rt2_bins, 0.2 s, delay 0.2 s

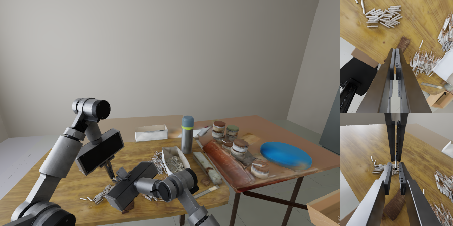R 627 203 128, 62 64 -46, 78 -59 22, 11. L 643 226 133, 17 -12 -98, 78 -59 21, 3. Base. Camera 128 1 581, 94 0 -34, 0 -100 1

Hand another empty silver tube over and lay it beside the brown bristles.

0 128 128 128 128 128 128 255 127 129 127 128 129 128 255 128 128 128
